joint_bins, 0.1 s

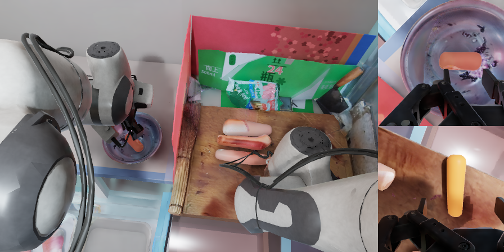R joints 44 1 -33 -157 2 158 -17, 384 -168 87, -1 1 -100, -43 90 1, 87. L joints -14 18 14 -130 -9 147 44, 538 251 94, -1 1 -100, 63 78 0, 47. Camera 112 0 882, 51 8 -85, 16 -99 0

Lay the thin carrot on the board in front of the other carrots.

127 131 130 128 133 130 125 255 128 128 128 128 128 128 128 138
